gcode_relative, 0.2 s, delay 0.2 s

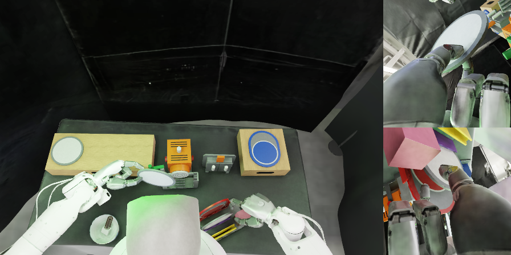R 269 -226 132, -1 47 -88, -92 -36 -18, 31, tips -49 -75 198, -46 -114 198, -26 -78 97, -6 -80 91, 13 -87 80. L 362 127 256, -11 -95 -31, 99 -8 -11, 4, tips -39 89 189, -40 101 189, -25 78 97, -4 81 92, 15 85 82. Camera 48 -43 1220, 48 0 -88, 4 -100 2

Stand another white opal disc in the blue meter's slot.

T1 G91 G1 X0.0 Y0.0 Z0.0 A0.0 B0.0 C0.0 S33.0
T2 G91 G1 X-19.9 Y-2.8 Z-13.8 A7.2 B-4.0 C-7.5 S0.0
